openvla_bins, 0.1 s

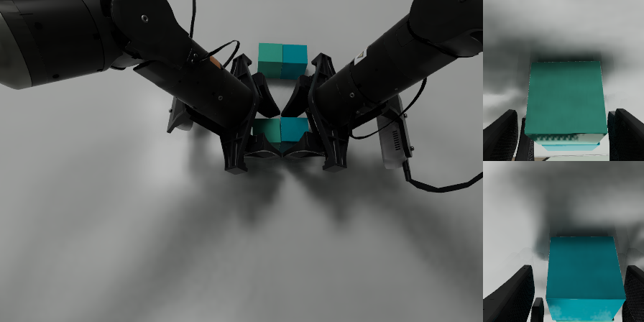R 77 -42 392, -46 33 82, -3 92 -39, 63. L 42 -42 382, 64 32 70, 4 -92 38, 64. Camera 495, -2 -83 -55

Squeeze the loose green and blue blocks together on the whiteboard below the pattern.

131 126 122 128 128 128 206 126 126 123 129 129 128 204
